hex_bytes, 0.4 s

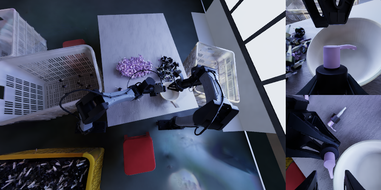R 251 572 241, -71 71 4, 55 51 66, 32. L 196 621 242, 86 45 24, 14 25 -96, 29. Camera 745, 9 95 29, 100 -9 0

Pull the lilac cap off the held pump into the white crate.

7F47E08FE82E7F57FFAD980E7F37FE801812808FFF
